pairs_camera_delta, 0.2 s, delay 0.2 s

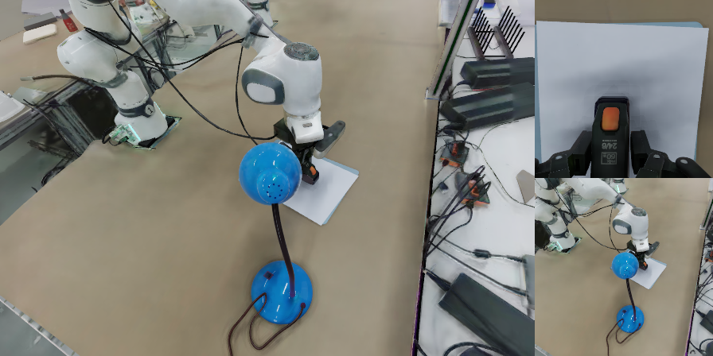R 106 -22 810, 11 64 76, -59 66 -47, 38. Camera 648, -12 -65 -75

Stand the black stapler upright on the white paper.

position x=+5 y=+7 z=+7 rotation rx=-0.2 ry=+0.5 rz=-0.4 grip=-38
